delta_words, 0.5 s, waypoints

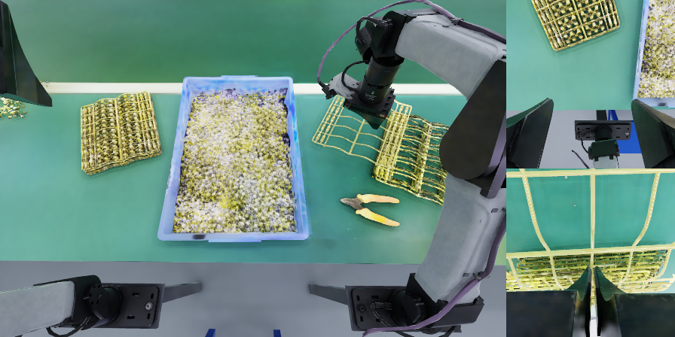R 313 490 361, 13 99 -1, 49 -5 87, 2. L -338 239 226, 1 87 49, 100 -1 -2, 85. Camera 553, -1 90 43, 100 1 0

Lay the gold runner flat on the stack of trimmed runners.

R left 1 up 41 near 8 tipaway 5 ccw 2 tipleft 7 close 2 L right 0 tipaway 0 open 1
